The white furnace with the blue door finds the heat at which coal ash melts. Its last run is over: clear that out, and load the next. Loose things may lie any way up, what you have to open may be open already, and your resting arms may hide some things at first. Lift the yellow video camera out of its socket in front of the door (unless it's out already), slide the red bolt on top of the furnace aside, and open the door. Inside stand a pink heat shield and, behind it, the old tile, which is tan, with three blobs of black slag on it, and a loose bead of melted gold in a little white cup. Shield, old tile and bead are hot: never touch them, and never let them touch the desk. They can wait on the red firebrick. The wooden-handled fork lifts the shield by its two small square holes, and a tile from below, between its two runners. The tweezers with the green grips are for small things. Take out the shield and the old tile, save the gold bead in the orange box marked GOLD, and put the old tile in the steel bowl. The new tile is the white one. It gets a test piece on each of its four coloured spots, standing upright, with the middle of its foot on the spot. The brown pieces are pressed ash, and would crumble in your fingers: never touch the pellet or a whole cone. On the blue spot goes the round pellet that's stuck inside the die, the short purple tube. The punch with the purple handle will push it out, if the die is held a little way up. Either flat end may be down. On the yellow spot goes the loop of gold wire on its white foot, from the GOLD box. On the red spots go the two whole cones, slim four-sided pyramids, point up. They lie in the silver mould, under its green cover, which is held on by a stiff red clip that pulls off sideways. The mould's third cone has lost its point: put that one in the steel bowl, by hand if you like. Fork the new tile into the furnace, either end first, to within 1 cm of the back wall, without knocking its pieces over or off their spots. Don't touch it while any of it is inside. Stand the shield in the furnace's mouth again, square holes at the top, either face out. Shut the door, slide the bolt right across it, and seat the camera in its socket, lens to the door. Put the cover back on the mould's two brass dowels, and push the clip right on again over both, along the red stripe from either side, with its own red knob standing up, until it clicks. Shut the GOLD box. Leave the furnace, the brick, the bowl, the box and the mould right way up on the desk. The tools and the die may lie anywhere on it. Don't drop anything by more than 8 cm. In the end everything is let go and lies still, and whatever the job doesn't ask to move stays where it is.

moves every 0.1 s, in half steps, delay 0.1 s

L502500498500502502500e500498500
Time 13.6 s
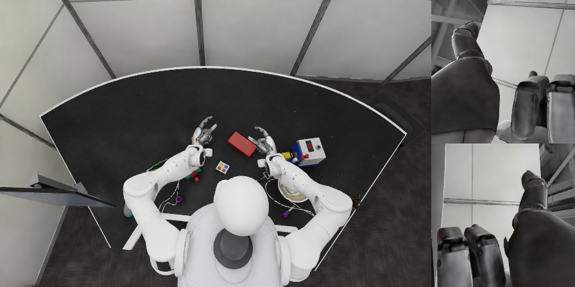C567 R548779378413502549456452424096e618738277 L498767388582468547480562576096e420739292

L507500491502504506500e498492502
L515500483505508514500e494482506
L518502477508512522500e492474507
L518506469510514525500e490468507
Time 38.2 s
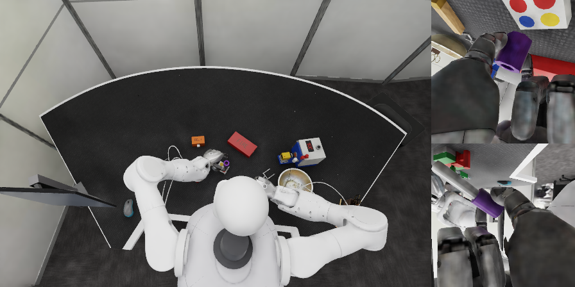C567 R532783304434573518552561440019e634718257 L513811345549587492518499598029e430714305

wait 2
R498500504e498502504
R489498515496504506490e495510512
R474494526491510513490e490520523
R463492537489514517490e484532531
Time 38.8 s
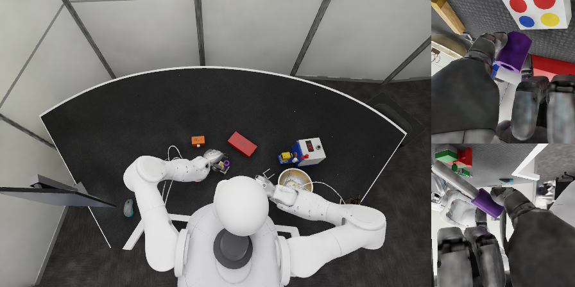C567 R529782307432571518546561436019e633721260 L513811345549587492518499598029e430714305

R451488548486518523490e478544536
R444486556480522531490e473558536
R442486562477528536490e466572531
R445484568471532540490e461580521
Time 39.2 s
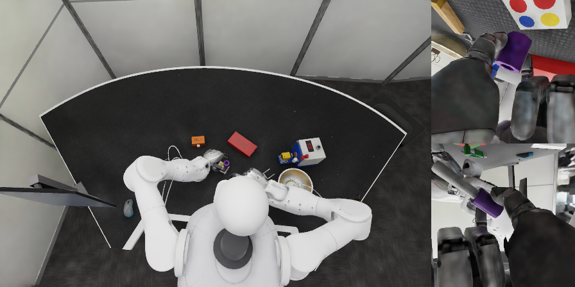C567 R519780318423559522525560424019e628730265 L513811345549587492518499598029e430714305

R455488569467536544490e457586511
R467496571463540545490e454588499
R483508569461540543490e455586487
R499520564461540539490e456580477
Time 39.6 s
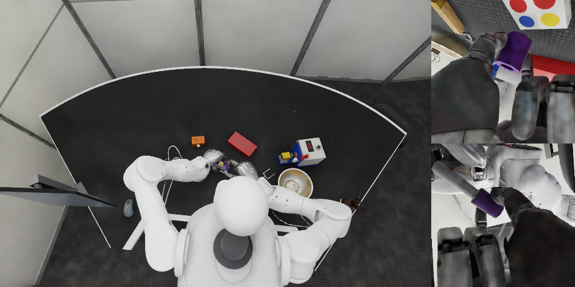C567 R511778333414539533484540410019e620748267 L513811345549587492518499598029e430714305

R512528555462538535490e460568471
R519532541466532531490e466554470
R518530527474524522490e474540476
R511520515485514513490e483524485
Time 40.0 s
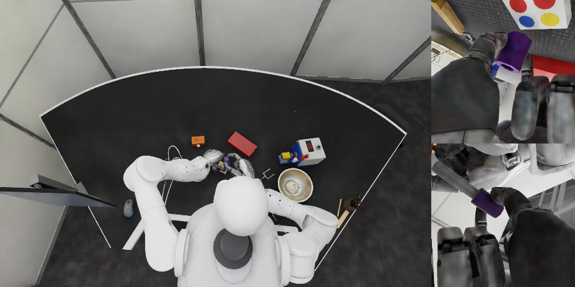C567 R514784345417529547452506412019e612762261 L513811345549587492518499598029e430714305

R502506506494506504490e494508494
hold
hold
hold
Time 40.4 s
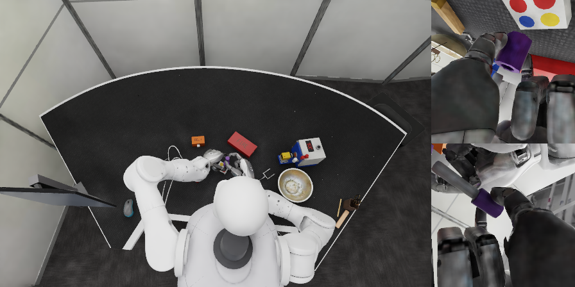C567 R515785345417528549450502414019e610764260 L513811345549587492518499598029e430714305

hold
R500508502500498502490 L500506500
R498516502 L500512498
R496518502500498502490 L500514496
R496518504e480526477 L500512498
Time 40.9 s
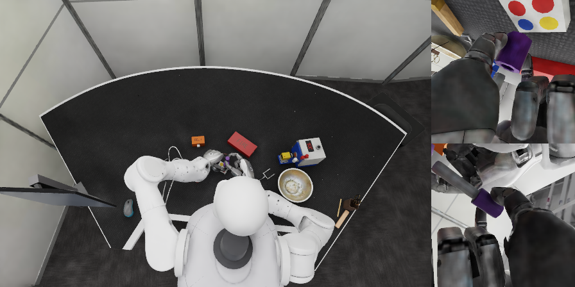C567 R514787346417527548450502413019e609765259 L513812345549587492517499598029e431715305

R496520502e478528472 L500508500
R498524498
R498524498
R500524500
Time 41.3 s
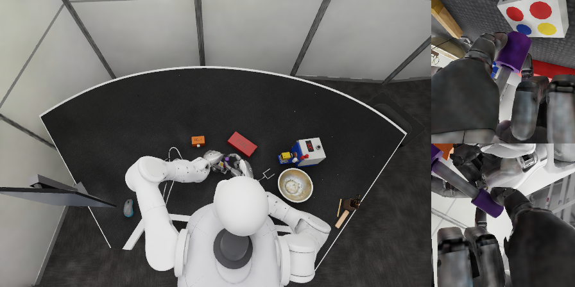C567 R514791346416527548451502413019e606769256 L513814345549587492517499598029e431716305

R500518500e485516481
R500514500e484518479
R498514498
R498514498
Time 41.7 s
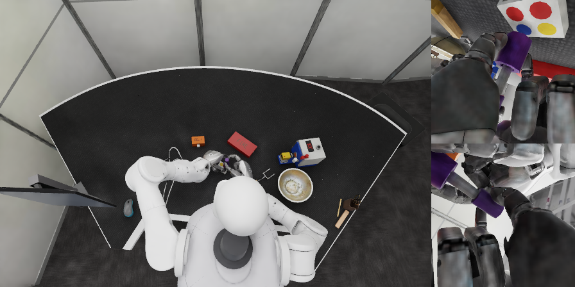C567 R514795346416526548451502413019e603772253 L513814345549587492518499598029e431716305

R498514498
R500514500
R500514500e487512483
R500514498e485514481
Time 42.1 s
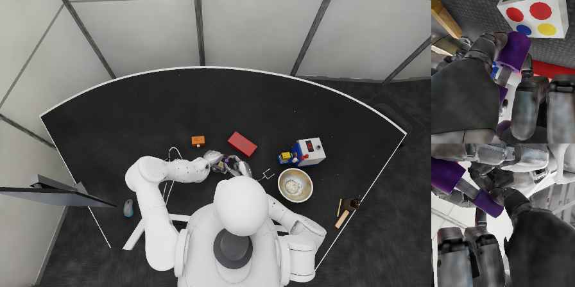C567 R514798346416526548451502413019e602773252 L513814345549587492518499598029e431716305

R498514498
R498514498
R500508498
hold
